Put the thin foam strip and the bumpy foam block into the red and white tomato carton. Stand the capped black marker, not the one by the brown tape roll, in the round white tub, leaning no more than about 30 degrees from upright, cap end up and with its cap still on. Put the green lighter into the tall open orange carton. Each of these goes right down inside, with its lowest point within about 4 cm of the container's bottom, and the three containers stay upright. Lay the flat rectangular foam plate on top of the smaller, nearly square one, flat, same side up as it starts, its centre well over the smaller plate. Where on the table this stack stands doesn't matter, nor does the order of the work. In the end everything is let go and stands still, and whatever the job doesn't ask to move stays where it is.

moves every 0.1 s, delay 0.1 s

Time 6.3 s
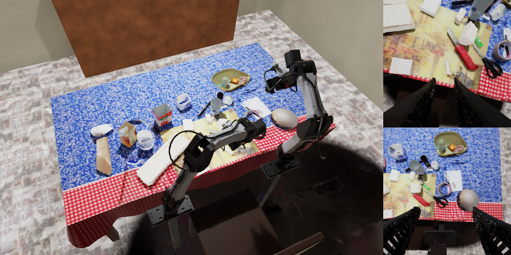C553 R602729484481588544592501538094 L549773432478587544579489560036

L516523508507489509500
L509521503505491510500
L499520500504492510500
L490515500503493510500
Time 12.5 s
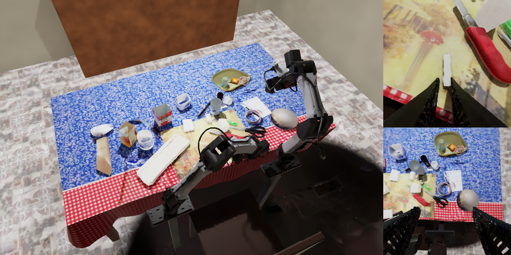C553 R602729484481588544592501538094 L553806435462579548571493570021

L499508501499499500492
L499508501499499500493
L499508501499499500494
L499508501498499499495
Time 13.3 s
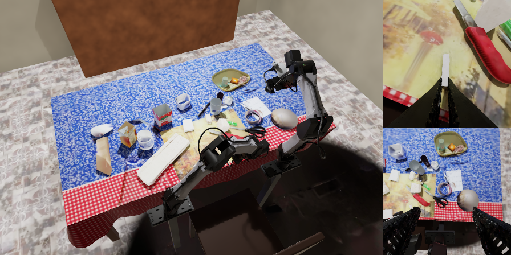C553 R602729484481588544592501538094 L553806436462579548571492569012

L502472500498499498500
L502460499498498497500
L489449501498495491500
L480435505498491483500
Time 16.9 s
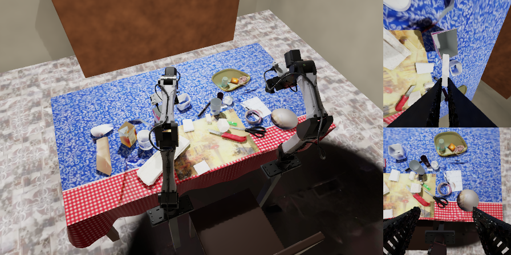C553 R602729484481588544592501538094 L470757485493592537468462587012

L491502523508498488500
L498501523509500490500
L501501523509501491500
L501504521508501492500
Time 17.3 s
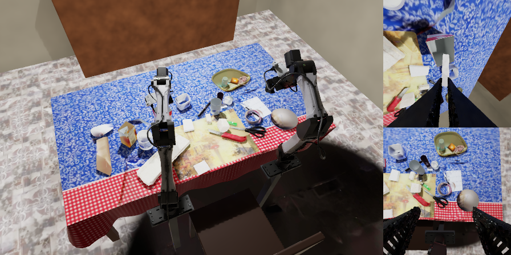C553 R602729484481588544592501538094 L464760488496592539461463585012

L501508518505501492500
L502508515504501493500
L503507514504501494500
L504503514505502494500
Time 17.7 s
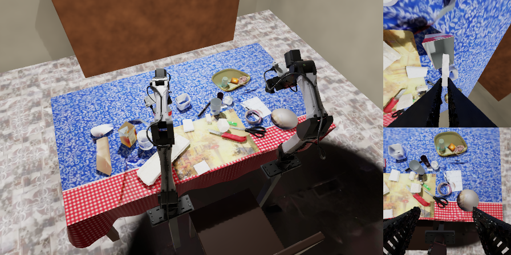C553 R602729484481588544592501538094 L463764490498592538460464584012

L504503513505502494500
L503505513504502494500
L503505512504501495500
L503503512504501495500
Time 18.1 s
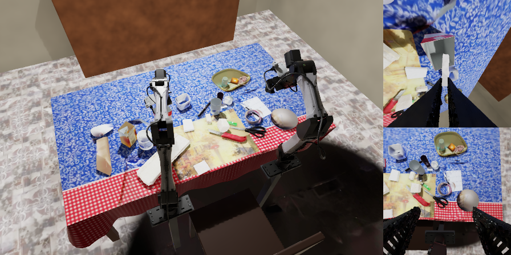C553 R602729484481588544592501538094 L463766491499593538460465585012

L504499511505502495500
L504498511505502495500
L504498511505502495500
L504497511505502495500
L504497511505501495500
L504497511505501495500
L504497511505502495500
L504497511505502495500
L504497511505502495500
L504497511505502495500
L504497511505502495500
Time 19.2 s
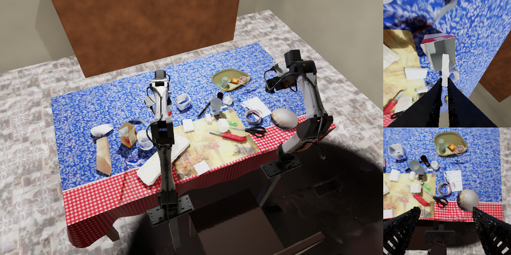C553 R602729484481588544592501538094 L463767491499593538460465585012

L503497509505501496500
L503497507504501497500
L502497504503501498500
L502497502
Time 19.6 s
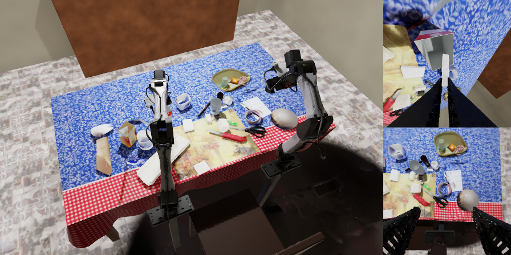C553 R602729484481588544592501538094 L463767493502591540459464584012

L501497501
L501496500
L501497500
L501497500
L501497500
L501497500
L501497500
L501497499
L500497499
L498506501499500499500
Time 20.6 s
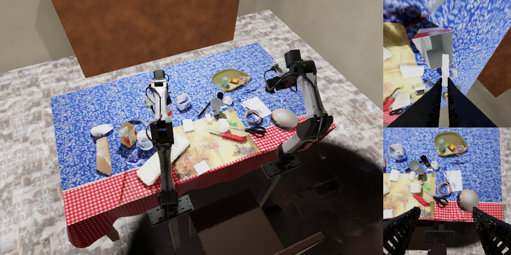C553 R602729484481588544592501538094 L463767494503591541459464584012

L496514503499500498500
L494523504498500498500
L494531504496501498500
L495535504495501499500
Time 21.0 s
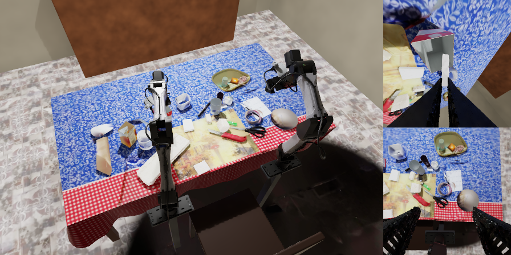C553 R602729484481588544592501538094 L462771494504592540458466584012

L496534504495502499500
L497532504495502500500
L496530503495502500500
L496526503496502500500
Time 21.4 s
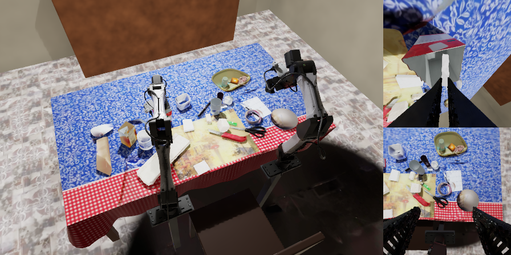C553 R602729484481588544592501538094 L460782495506594534457472586012

L496518504497502500500
L496511505
L497507505500502500500
L499503502
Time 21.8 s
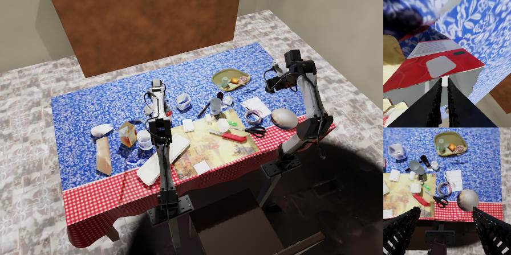C553 R602729484481588544592501538094 L459790495506595529456476587012

L500501502
L500499502500502500514
L500496503501502501510
L500496502501502501505
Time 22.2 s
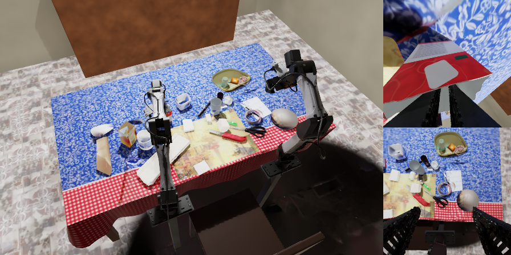C553 R602729484481588544592501538094 L459792496506596529456477587020

L501497500
L501497500
L500497500
L500497500
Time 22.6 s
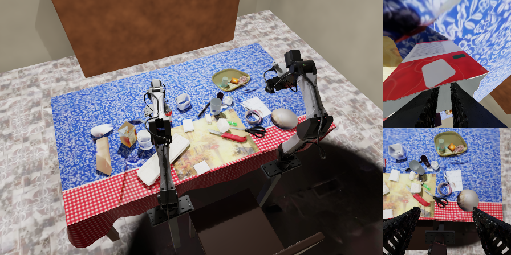C553 R602729484481588544592501538094 L459792496506595529456476587022

L503482498502502501500
L506467497505502501500
L509452495508502501500
L511436493510502502500
L512429495513506504500
L511431497513509506500
L516446494511515509500
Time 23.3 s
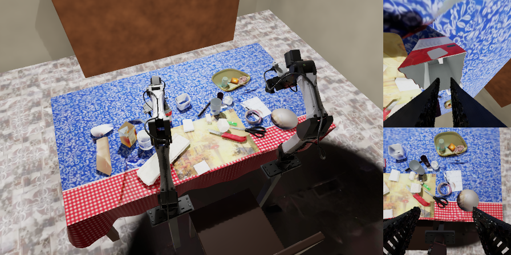C553 R602729484481588544592501538094 L459780495505593535457470585022

L520458493509521512500
L525465491508524514500
L526463492509526515500
L527461492511527516527
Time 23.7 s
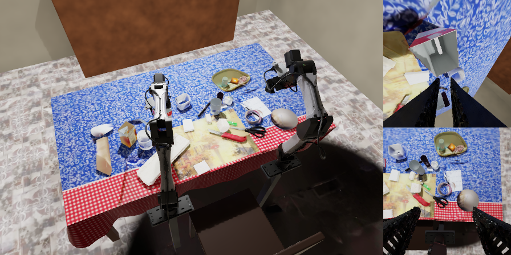C553 R602729484481588544592501538094 L465773493506592539475464590022

L527460492512527517527
L529463491512526517514
L530465492512526517500
L532468493512526517500
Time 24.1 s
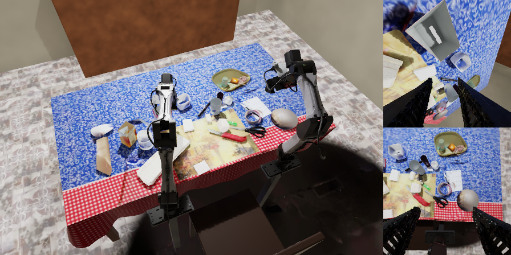C553 R602729484481588544592501538094 L475769489508590542503458591048

L532470493512526517500
L532473493512526517500
L532474493512526517500
L532476494513526516500
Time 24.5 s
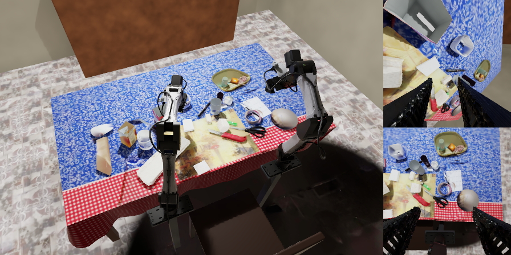C553 R602729484481588544592501538094 L486767486509589544531455584048

L533478494513526516500
L533481495514525516500
L533482496514525516500
L533485498514525516500
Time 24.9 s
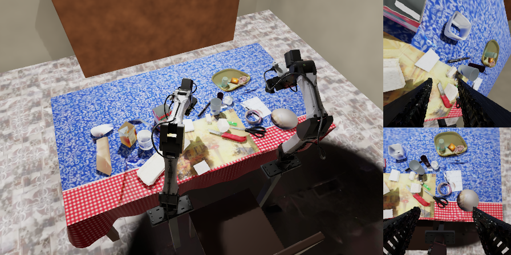C553 R602729484481588544592501538094 L498769483511588546556456570048

L532487500515525515500
L531491501515525515500
L531494502516525515500
L531497505516525515500
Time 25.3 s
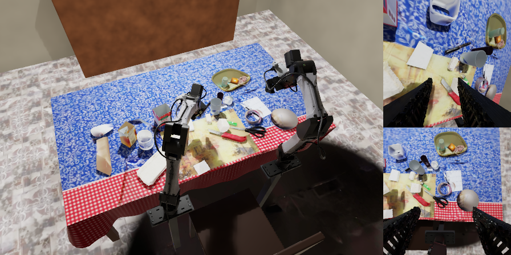C553 R602729484481588544592501538094 L509774480513588546577461551048

L531500507517525515500
L529505511517524515500
L525510513516521514500
L518508513514516512500
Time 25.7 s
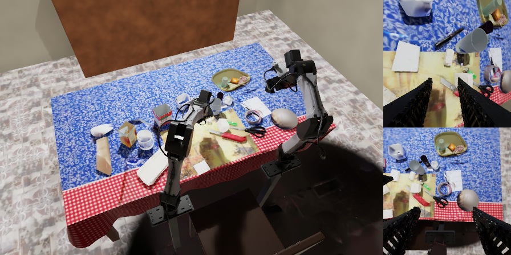C553 R602729484481588544592501538094 L519780479516585550590467527048

L512513514511511510500
L508514514508508508500
L507514514507506506500
L506510511507504505500
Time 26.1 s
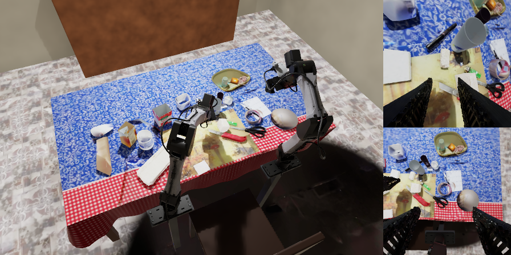C553 R602729484481588544592501538094 L522786481517583553595472514048

L505506509506503504500
L504504508506502504500
L504504509505501503500
L504505508505501503500
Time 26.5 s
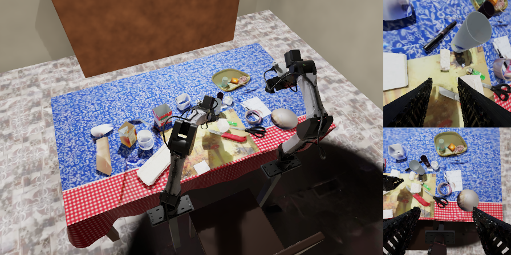C553 R602729484481588544592501538094 L523789483517582554595473512048

L503506507504501503500
L503506507504501503500
L503504506504501503500
L502502505504501503500
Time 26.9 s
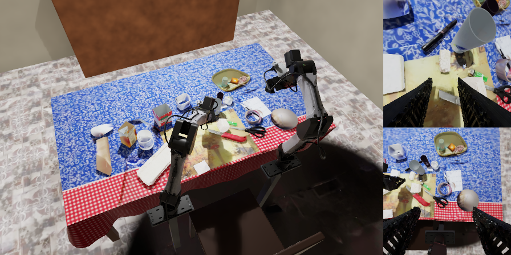C553 R602729484481588544592501538094 L524792484517582555596473511048

L502499504504500503500
L502498504504500503500
L502498504504500503500
L502498503503500503500
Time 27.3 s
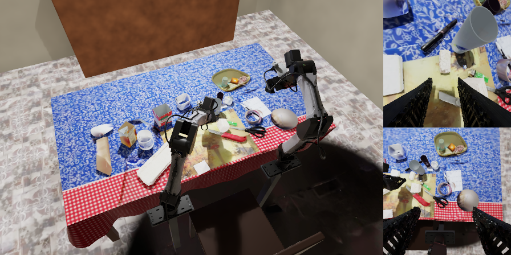C553 R602729484481588544592501538094 L524793485517582555596473511048

L502498503503500503500
L502498503503500503500
L502498503503500503500
L502498503503500503500
L502498503503500503500
L502498503503501503500
L501497503503501502500
L500497503
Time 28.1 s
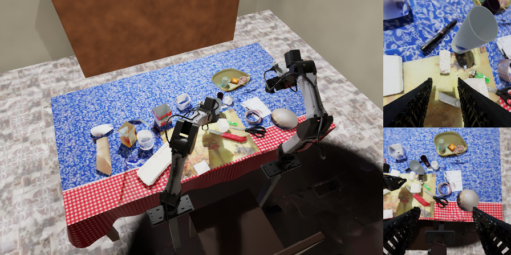C553 R602729484481588544592501538094 L524793485515581556596475511048

L500498502
hold
hold
hold
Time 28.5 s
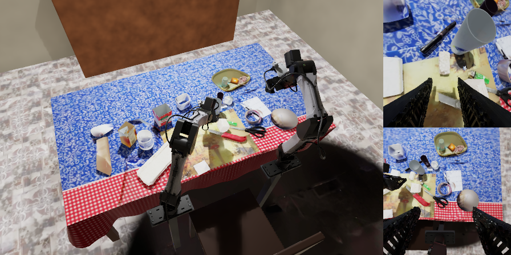C553 R602729484481588544592501538094 L524793485515581557596475510048

hold
R494503501500497500495 L502510504
R489506501500494500495 L505521508
R484510502500492500492 L505528509
R480512503500490499492 L505529509
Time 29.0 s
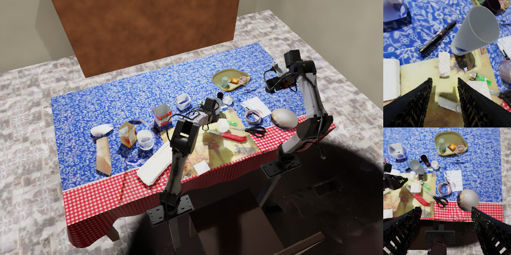C553 R601730484481588543592501540088 L525796486515581557596475510048

R477515504501488499492 L504519509
R475517505501486499492 L503511509
R475521506501485499492 L503509507
R474521506501485500492 L502511505
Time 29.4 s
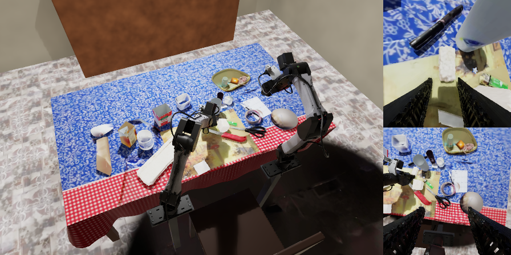C553 R595735484478589539587500549076 L525805488515581556597476510048

R473522507501485500492 L500511502
R472524507500484501492 L500511499
R472525506500484501492 L499511496497500500495
R472525505500484501492 L498511495496500501495
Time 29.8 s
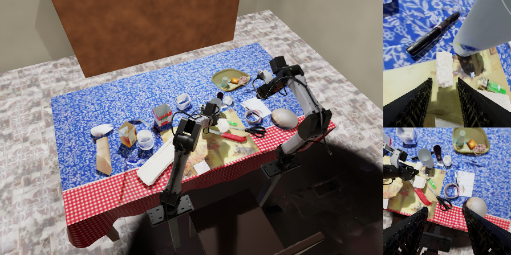C553 R589743485475590535580500560065 L526804490515579560596474509047

R472525504501484501492 L498511495496500501492
R472526504501484501492 L498511495496500500492
R473528504500484501492 L499510495496500500492
R473528504500483501492 L499510495496500500492
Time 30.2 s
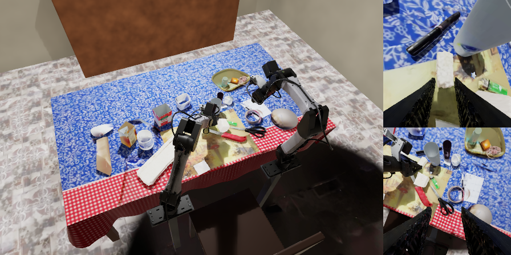C553 R583752485471591530571500570053 L526805490515579560596475509037

R473529504500483501493 L499510494496500500492
R473529502500483501500 L499509494496500500492
R474530501500483501500 L500509495496501500492
R474531501500483502500 L499509494496501500492
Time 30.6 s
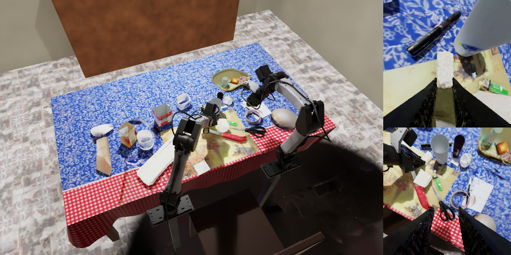C553 R577761486469592524561500579045 L526805490515579560596475509028

R475531501499483502500 L499498495496501500495
R475532500499483502500 L498488495496500500495
R475531499499484502500 L497474492496500499506
R476532498499484502500 L496460490496500499500
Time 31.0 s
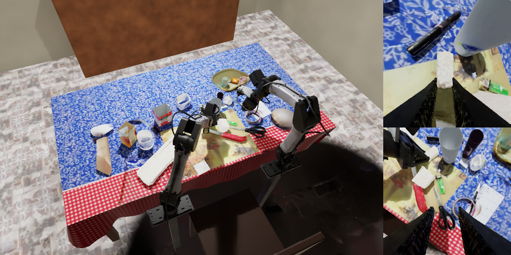C553 R572771487467593518550501587045 L526805490515579559596475509028

R479528498499485502500 L491447488495496495500
R481525497499486502500 L488435488495492491500
R483522497499488503500 L488430491496489487500
R484520496499489503500 L485430492496486484500
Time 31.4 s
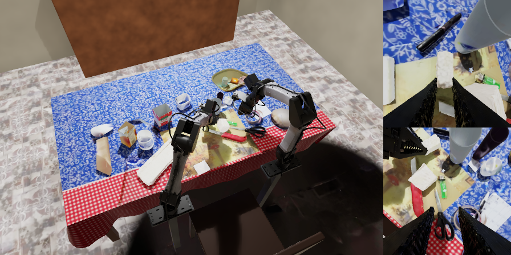C553 R568779487466593513539502592045 L524797487513582556596476513028

R486520495498491502500 L481435490494483483500
R488518494498493502500 L482445489494485484500
R488518494498494502500 L481446488493484483500
R489519494498494502500 L480444487493483482500
